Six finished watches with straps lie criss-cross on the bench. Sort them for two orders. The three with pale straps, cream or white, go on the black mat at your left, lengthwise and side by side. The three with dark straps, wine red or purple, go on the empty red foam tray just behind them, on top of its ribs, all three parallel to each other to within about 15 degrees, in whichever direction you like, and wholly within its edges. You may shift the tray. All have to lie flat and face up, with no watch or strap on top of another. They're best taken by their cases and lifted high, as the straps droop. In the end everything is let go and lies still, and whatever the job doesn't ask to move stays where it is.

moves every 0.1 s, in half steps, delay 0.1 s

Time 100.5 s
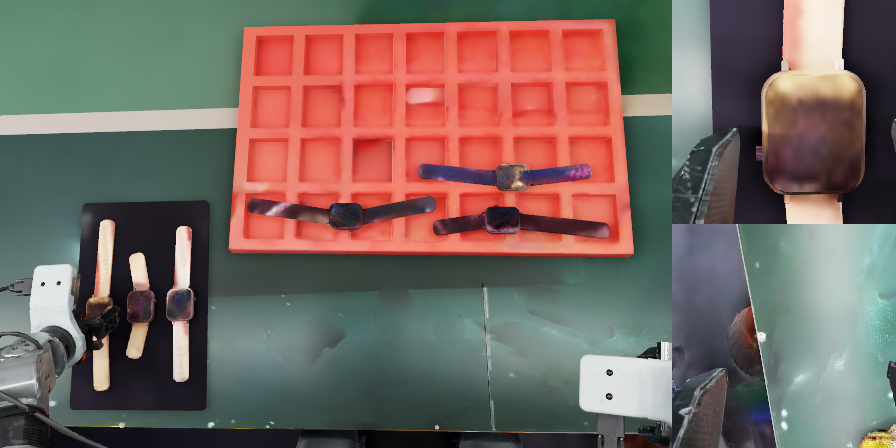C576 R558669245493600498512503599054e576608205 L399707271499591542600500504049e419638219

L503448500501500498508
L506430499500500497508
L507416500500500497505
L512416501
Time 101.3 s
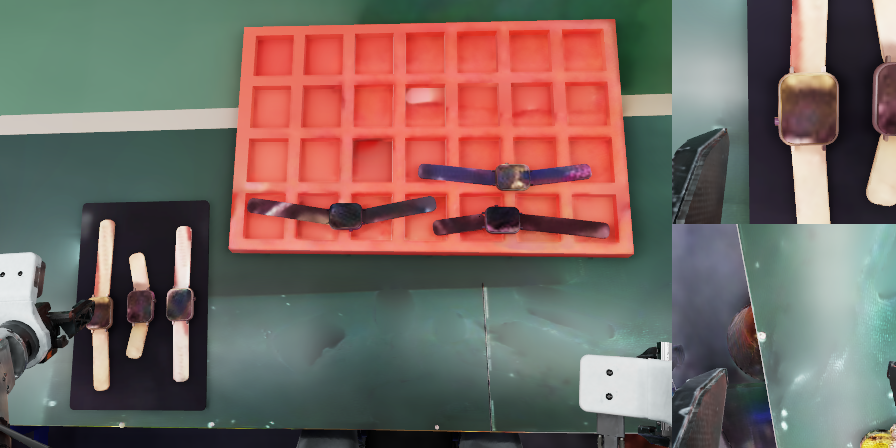C576 R558669245493600498512503599054e576608205 L398689270498591542600500504057e419627216

hold
hold
hold
hold
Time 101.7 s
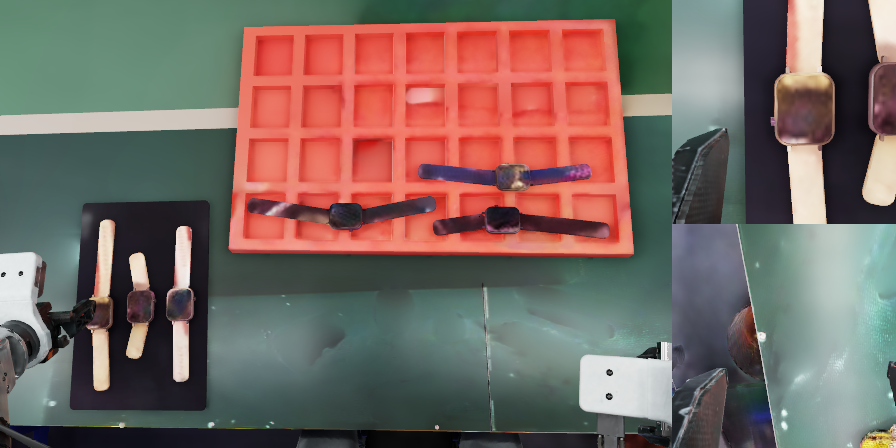C576 R558669245493600498512503599054e576608205 L399689271499591542600500504057e419627216

hold
hold
hold
hold
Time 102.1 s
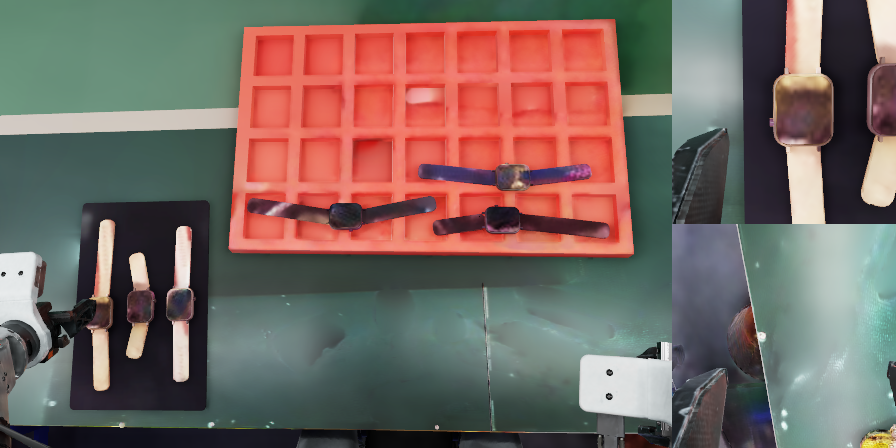C576 R558669245493600498512503599054e576608205 L399689271499591542600500504057e419627216

hold
hold
hold
hold
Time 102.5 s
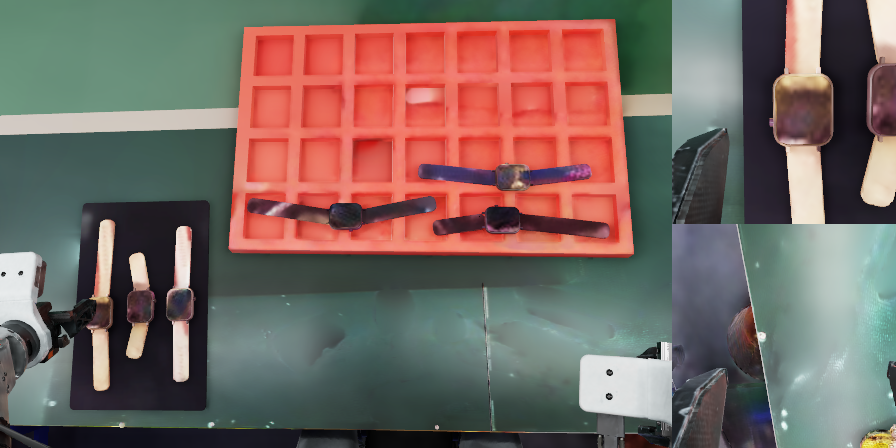C576 R558669245493600498512503599054e576608205 L399689271499591542600499504057e419627216

hold
hold
hold
hold
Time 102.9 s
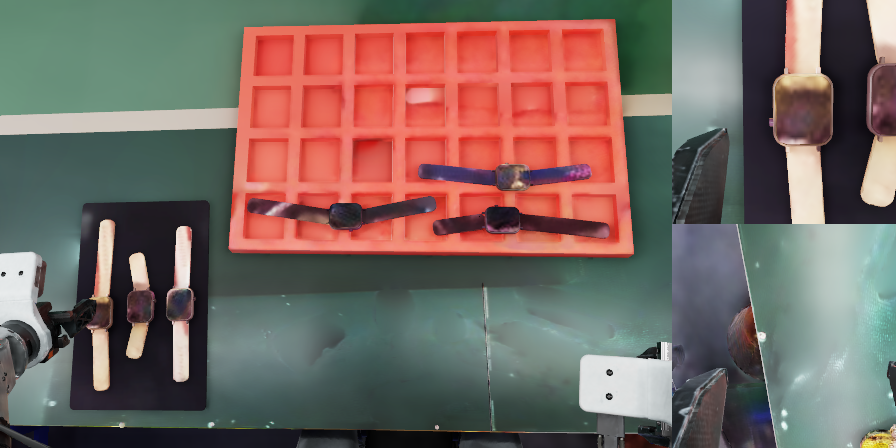C576 R558669245493600498512503599054e576608205 L399689271499591542600499504057e419627216

done
